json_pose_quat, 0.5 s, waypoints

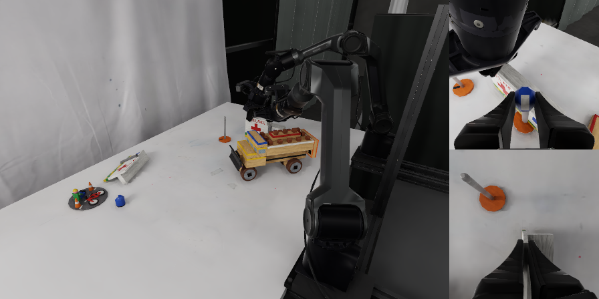R 446 -190 100, 38 1 -93, -3 -100 -2, 5. L 347 -175 127, 58 -61 -54, -73 -69 0, 23. Camera -47 715 497, 50 -73 -47, -83 -56 0
{"right": {"position": [0.446, -0.190, 0.100], "rotation": [0.006, -0.981, 0.014, -0.191], "gripper": 0.005}, "left": {"position": [0.347, -0.175, 0.127], "rotation": [0.189, 0.806, -0.347, 0.441], "gripper": 0.023}}

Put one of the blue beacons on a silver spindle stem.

{"right": {"gripper": 0.000}, "left": {"position": [0.346, -0.178, 0.119], "rotation": [0.193, 0.804, -0.344, 0.444], "gripper": 0.000}}
